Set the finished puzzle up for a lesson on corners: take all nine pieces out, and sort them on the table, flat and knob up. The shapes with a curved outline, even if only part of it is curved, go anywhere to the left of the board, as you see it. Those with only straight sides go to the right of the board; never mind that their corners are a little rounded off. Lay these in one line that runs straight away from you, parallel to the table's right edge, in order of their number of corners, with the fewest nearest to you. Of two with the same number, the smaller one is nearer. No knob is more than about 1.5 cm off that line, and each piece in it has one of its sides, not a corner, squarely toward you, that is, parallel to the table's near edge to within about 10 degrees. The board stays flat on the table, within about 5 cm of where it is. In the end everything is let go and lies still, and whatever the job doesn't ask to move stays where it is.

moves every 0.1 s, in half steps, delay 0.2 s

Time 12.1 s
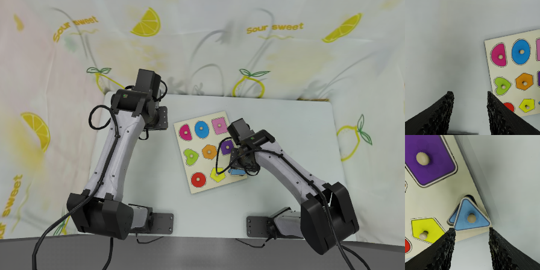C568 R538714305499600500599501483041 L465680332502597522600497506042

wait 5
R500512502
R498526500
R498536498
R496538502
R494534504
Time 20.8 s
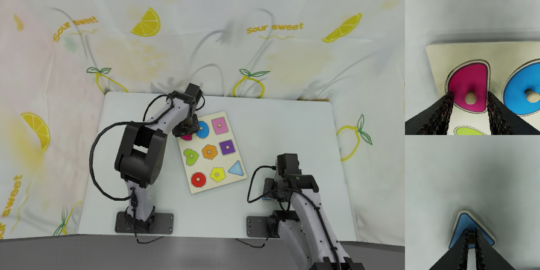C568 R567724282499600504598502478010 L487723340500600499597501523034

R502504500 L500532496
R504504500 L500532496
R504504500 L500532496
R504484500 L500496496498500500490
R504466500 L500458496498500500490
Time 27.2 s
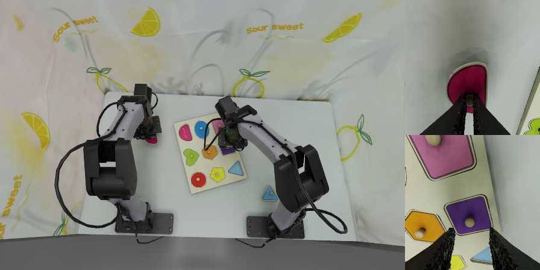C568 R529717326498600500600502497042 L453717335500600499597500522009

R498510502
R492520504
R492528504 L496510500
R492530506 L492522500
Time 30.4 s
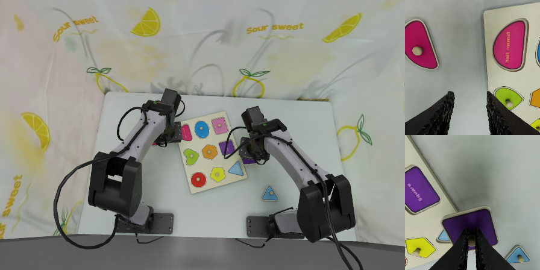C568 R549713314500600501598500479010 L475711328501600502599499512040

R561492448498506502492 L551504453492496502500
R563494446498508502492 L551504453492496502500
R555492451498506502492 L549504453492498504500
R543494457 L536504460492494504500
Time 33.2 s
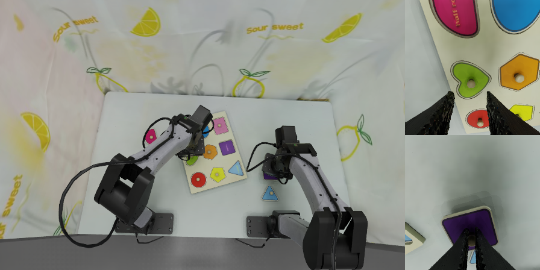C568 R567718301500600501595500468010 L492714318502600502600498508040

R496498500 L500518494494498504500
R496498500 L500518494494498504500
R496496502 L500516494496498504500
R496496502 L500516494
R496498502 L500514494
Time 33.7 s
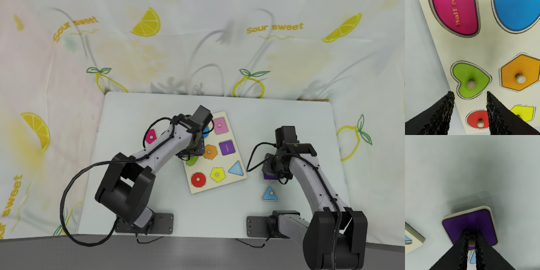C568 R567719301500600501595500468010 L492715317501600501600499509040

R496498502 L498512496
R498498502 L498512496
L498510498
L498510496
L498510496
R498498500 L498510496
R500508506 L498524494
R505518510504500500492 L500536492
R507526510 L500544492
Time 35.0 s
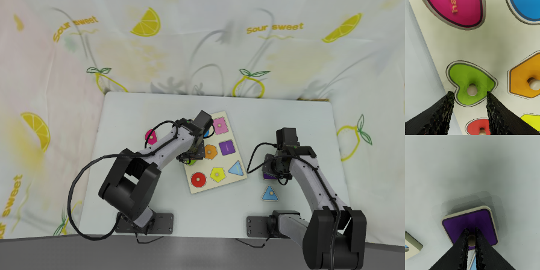C568 R568721302500600504595502468010 L492721315500600499600500509040

R500520506 L500536504
R500514504498500500515 L500532502500498500468
R500512500498500500515 L498530500498498502468
R500508498496500500512 L500530498498500500482
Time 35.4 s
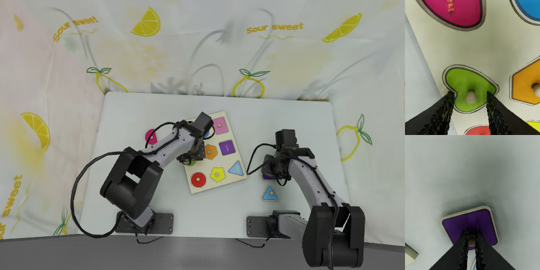C568 R568724302500600505595502468011 L492723315500600500600500509033

R500508498 L498528496
R500508498 L496528494
R500508498 L496528494
R500488498 L496500494496500502490
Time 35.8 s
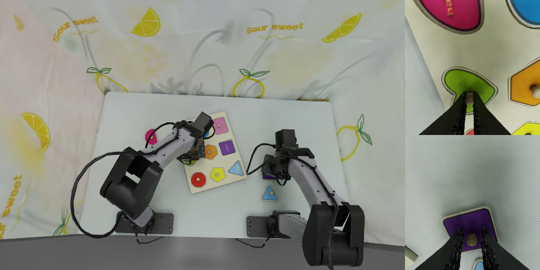C568 R568724303500600505595502468023 L493723316500600501600500509010

R500470498 L496472494496500502490
R496446504498500500518 L494450494496500502491
R494422506498498500518 L494430494
R475424524498496500510 L479426487
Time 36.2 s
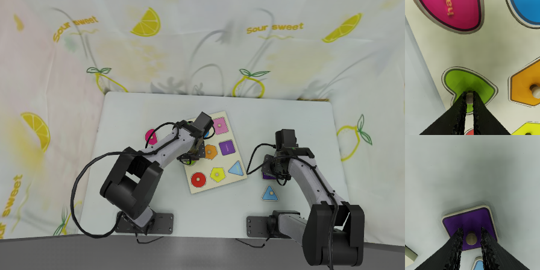C568 R568723303500600505595502468027 L493723316500600500600500509010

R456440531492492500500 L462430476
R459466519488494501500 L462448476
R453486523486496499500 L452468469
R450494529486496499500 L441486458494502502491
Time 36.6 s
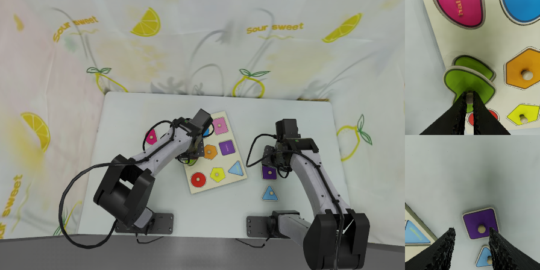C568 R565712309499600509596504472041 L491714315501600501600499510010

R437492548490494499500 L433490448492502502491
R454492539494498498500 L450486463496504502491
R454494539494498498500 L454486467
R451496543494498498500 L452490463496506500491
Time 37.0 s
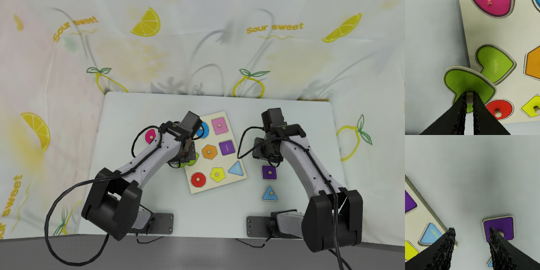C568 R557712316498600506597503478041 L483713311500600501599500511010

R437496558494494496500 L437492456
R452498539494498496500 L454490465
R454498537492498497500 L456490465496506500491
R452500539492496497500 L453494461496506500491
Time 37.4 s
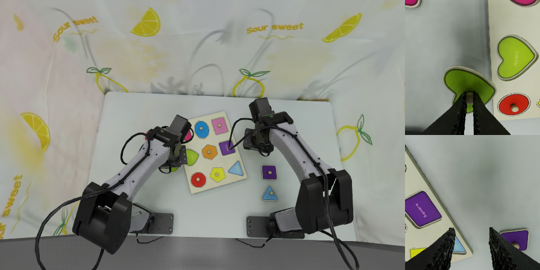C568 R549711324498600506598503482041 L476712307500600501599500512010

R439500554492494497500 L441494454496504500491
R452502535492496497500 L455492461496506500491
R454502531492496495500 L457492461496508500491
R452504533490496495500 L455496459494508500491
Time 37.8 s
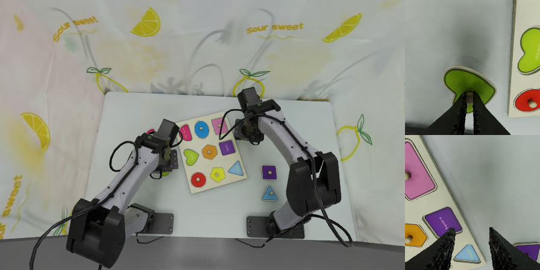C568 R541711333497600506599504486041 L469712303500600502599500513010

R437504548490492495500 L443498451494506500491
R454508529490494495500 L459496458494506500491
R455508525488494495500 L459496458494508500491
R457508523488494493500 L459498458494510498491
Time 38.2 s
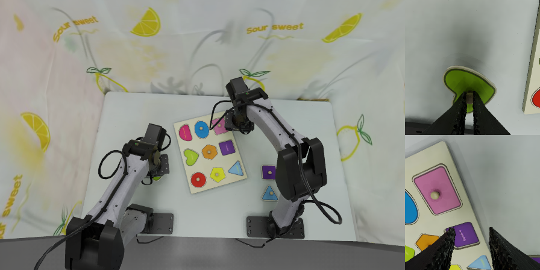C568 R533710342497600506600504491041 L462712299500600502599500513010

R452508531490494495500 L457500457494508498491
R455512521490494495500 L465498460494510498491
R465512510488494493500 L474498464494510498491
R474512502488496493500 L482498471494510498491
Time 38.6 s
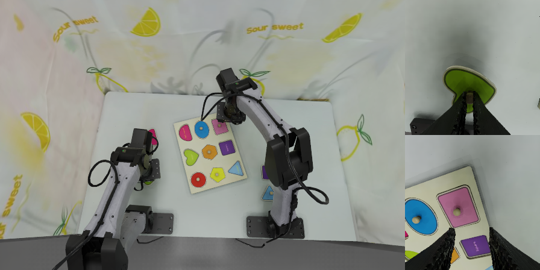C568 R527710350496600506600504494041 L455712295499600502599500513010

R484522493488498493500 L488508475496508498491
R491530485488498493500 L495514478496508498491
R491534487488498493500 L497520482496506498491
R491536489490500495500 L498516492
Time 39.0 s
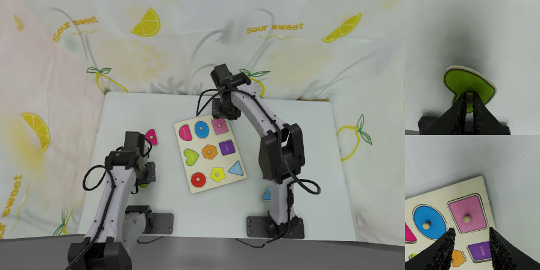C568 R523710353497600506600504496041 L452713292499600500599501511010

R489536489492498495500 L498514500
R489534489492498495500 L498516502
R489538491492500495500 L500518504
R489540491494500494500 L500514504
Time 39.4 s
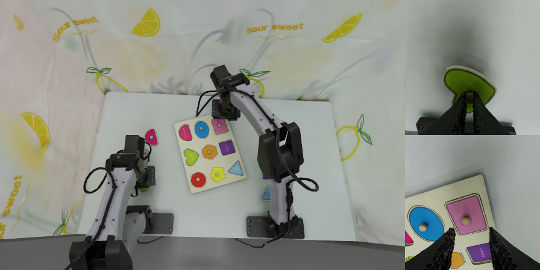C568 R523712352497600504600503496041 L451716290499600498599501510010

R489538491494500494500 L500508506
R489532491494500496500 L500504506
R490530493494500496500 L500502504
R492528493494500496500
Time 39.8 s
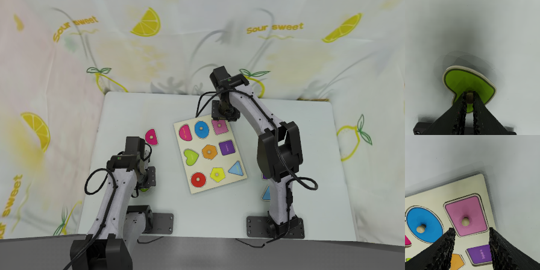C568 R523713352498600503600503496041 L451718290499600499600501510010

R491530491494500496500
R491530491494500496500
R491530491494500496500
R492526493494500496500
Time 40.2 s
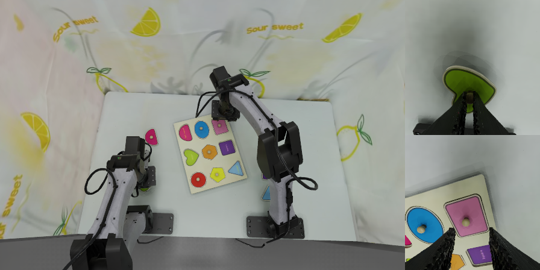C568 R523713352497600503600503496041 L451718291499600499600501510010

R492526493494500496500
R492524493494500496500
R492520493
R492518493
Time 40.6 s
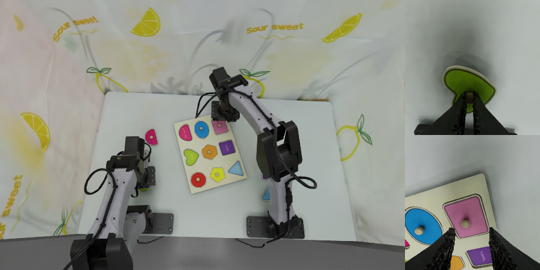C568 R523715352498600503600502496041 L451718291499600499600501509010

R492518493
R494518494
R494518494
R494518494
R494516494
R494518494
R494514494
R494510496
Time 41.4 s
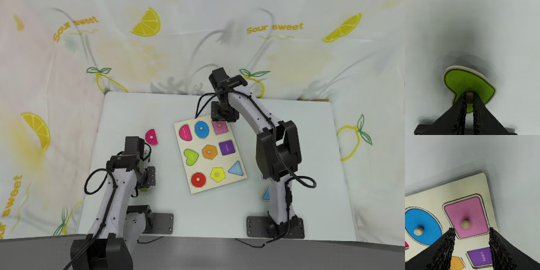C568 R523715352498600502600502497041 L451718291500600499600500509010

R496508496
R496508496
R496508496
R496508496
R496508496
R496508496
R498506498
hold
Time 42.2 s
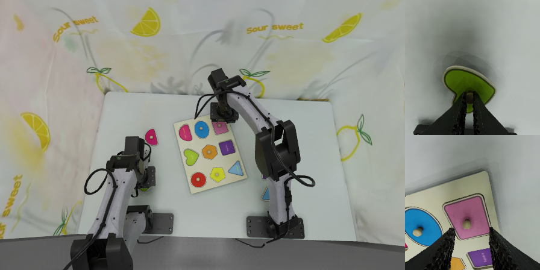C568 R522716351499600501600502497041 L451718291500600499600500509010

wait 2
R496510500
R490520497
R488528497 L496510498
R490534495 L494522498
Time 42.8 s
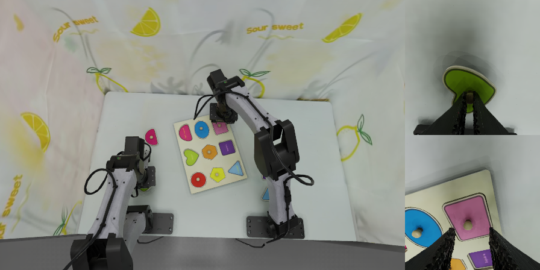C568 R522717351499600500600501496041 L451718291500600499600500509010

R494532498 L494530498
R498526502 L494530502
R498526504 L497522508
R500530502 L497518510506504502491
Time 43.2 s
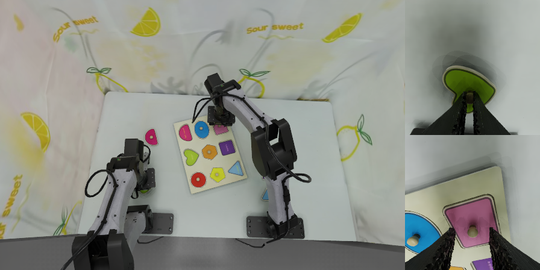C568 R520722350499600500600501496041 L451721289500600497599500511010

R500540500 L499512510506504502491
R500548500 L498510508
R502546496500500498467 L498508506502504500515
R502546496500500498467 L500508504502504500515
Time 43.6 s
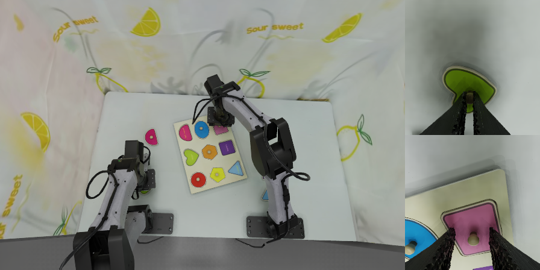C568 R520724350499600500600501496041 L450724289500600498599500511010

R500546496498500500484 L500506504502504500512
R500546494 L492506502500502506500
R500544492 L492506502500502506500
R500546492 L492506502500502506500
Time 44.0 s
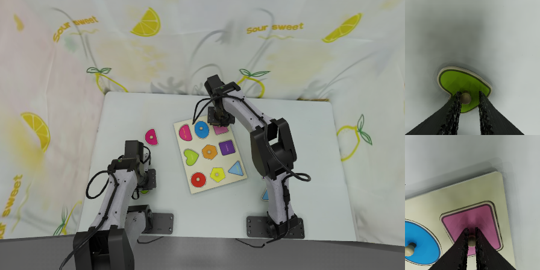C568 R521724351499600502600501496010 L452724289503600499599497510023

R500514492496500500490 L492494502500502506500
R500484492496500500490 L492482502500502506500
R500468492496500500491 L492476504500502506500
R502446494496500500491 L494454506502502506518
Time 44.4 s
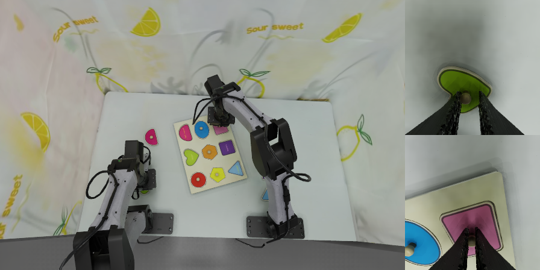C568 R521724351499600502600501496010 L452724289503600499599497510023

R505426492498500500491 L498432506502504506518
R531426476498506500491 L523426509504506506510
R557432456496510500491 L546436503500510506500
R554438459498510500491 L540458494496506506500
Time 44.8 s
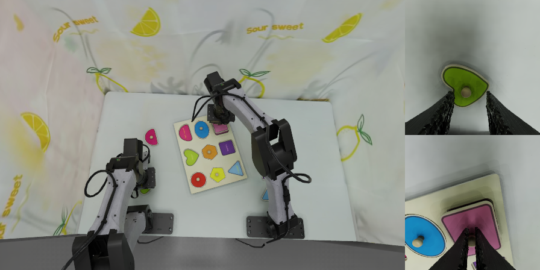C568 R520720351499600502600501496010 L452719291503600500600497509040

R568444458500514502491 L542470493496502506500
R576456459502516502492 L548476499498498506500
R587466449500518502491 L566474504500504506500
R563466474506514504492 L545478509
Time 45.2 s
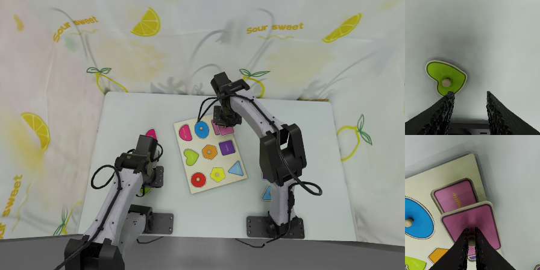C568 R527715345501600499600499492010 L460715291503600500600497501040

R557466480510512505492 L545478511502496506500
R559470478512512505492 L551480515502498504500
R576472465510514503492 L571480518504504504500
R559470480510510503492 L551482519506500504500
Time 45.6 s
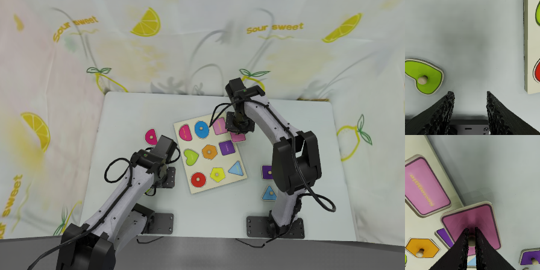C568 R538714338501600496599498485010 L470714290502600497600498496040

R557470482512510505491 L555482523508500502500
R561474478510508503492 L564482524510502499500
R578478463508512503492 L582480527510506499500
R559474478510508503492 L564482526512502499500
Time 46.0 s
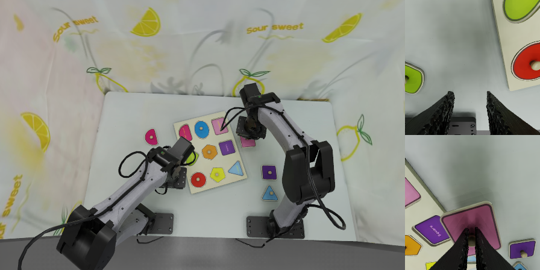C568 R548713332501600497597498476010 L478713290500600495600500491040

R557478476510506503492 L564482526512502497500
R557482476510504503492 L564484524510502499500
R558484470508506502492 L568484524510504499500
R555482477510506501492 L564484526510504497500
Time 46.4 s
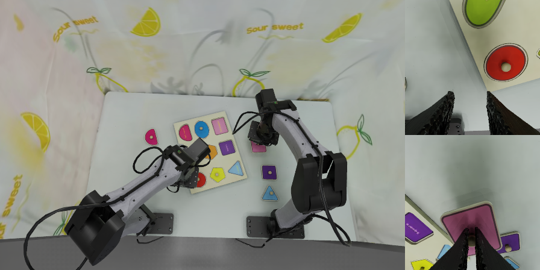C568 R558713327501600497595499469010 L488713290499600495599500487040

R543480481510502501492 L554484523510502497500
R531482488510500501492 L539484522510502497500
R522494495510498501492 L529494518510500499500
R512504499510496501492 L521502517508500500500
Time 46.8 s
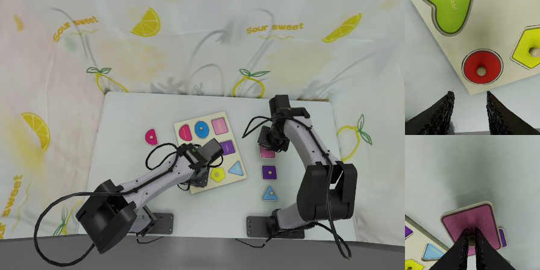C568 R565713323500600497593499464010 L496713292499600496599500483040

R510508501508496502492 L519506517508500500500
R510504503510496501492 L517508517508500500500
R510498507510496501492 L513502515508500500500
R508502503508498502492 L509506511508500502500
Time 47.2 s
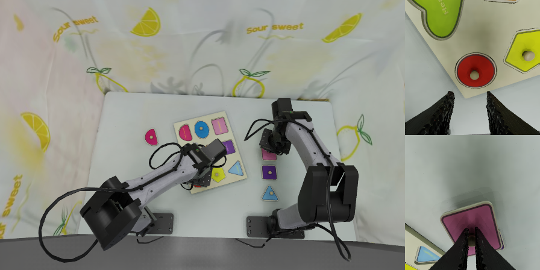C568 R567715321500600497593499464010 L498714292500600496599499483040

R508502505508498502492 L506508508506500502500
R506508504506498502492 L504514508506500504500
R506508504506498502492 L500516506504500504500
R506504504 L498512504504500504500
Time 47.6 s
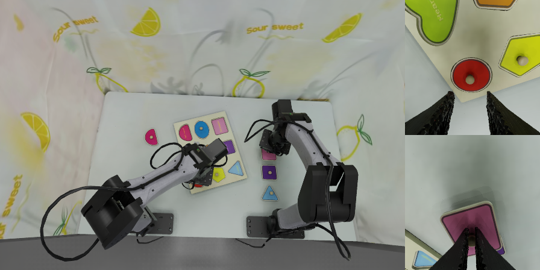C568 R567717322500600499593499464010 L499715293502600497599498484040

R506502502 L498506504504500504500
R506498502 L498504504504500504500
R506498500 L498502504504500504500
R506498498 L498502504504500504500
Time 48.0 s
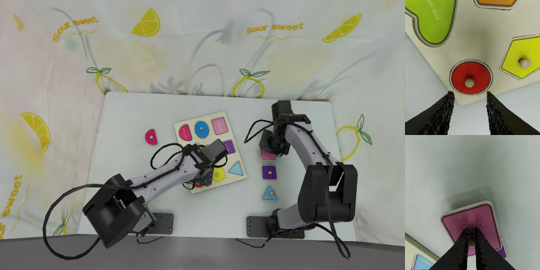C568 R567718322500600500593500464010 L499716293502600497599498484040

R506498498 L498502504504500504500
R506498498 L498502504504500504500
R506498498 L498502504504500506500
R506498500 L498502504504500506500
R506496500 L498502504
R504494502 L496500504
R502494502 L498500504
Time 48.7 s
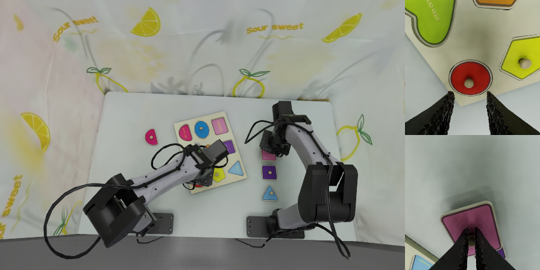C568 R568718322500600500594500465010 L500716293501600498599499484040

R500494502 L498500504
R500494502 L498500504
R502494502 L498500504
R502494502
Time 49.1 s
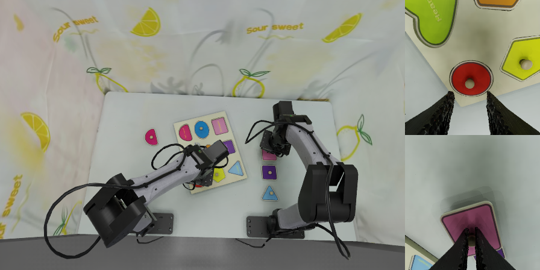C568 R568718322500600500594500465010 L499716293500600499599500484040

R502494502
R500494502
R500494500
R500494500
R500494500
R500494502
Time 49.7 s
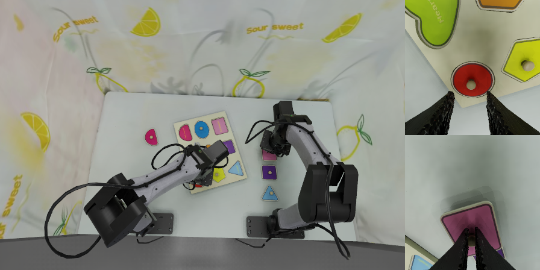C568 R568719322500600500594500465010 L499717294499600499599501484040

R500494502
R500494502
R500494502
R504504506 L502508500
R509516511506500500492 L504520500
R511524511 L504528500
R509528511 L500534498
R505526512 L498530498
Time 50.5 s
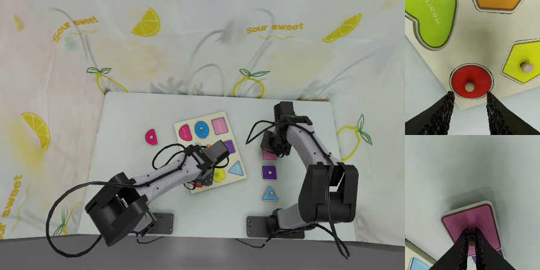C568 R568720322499600501594501465010 L500718294499600500599501484040

R502528508 L498526498
R500532504 L500526500
R500536500 L498528498
R500530500496500500515 L498522498500500500468
